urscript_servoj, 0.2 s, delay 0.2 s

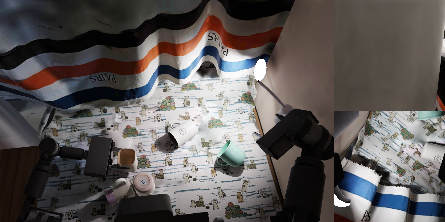R joints 91 106 62 106 -142 -54 -76, 349 -403 363, 59 4 -81, -49 81 -31, 86. L joints -114 -84 111 -77 -90 83 -99, 389 97 88, -17 -96 -21, 98 -18 0, 68. Camera -46 -44 1233, 49 -3 -87, -11 -99 -2
servoj([1.5909, 1.8493, 1.0858, 1.8468, -2.4758, -0.9500, -1.3317]) # right
rq_move(0) # right
servoj([-1.9878, -1.4672, 1.9437, -1.3371, -1.5761, 1.4446, -1.7281]) # left
rq_move(52) # left

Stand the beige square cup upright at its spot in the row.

servoj([-1.9825, -1.4716, 1.9409, -1.3247, -1.5732, 1.4425, -1.7200]) # left
rq_move(174) # left
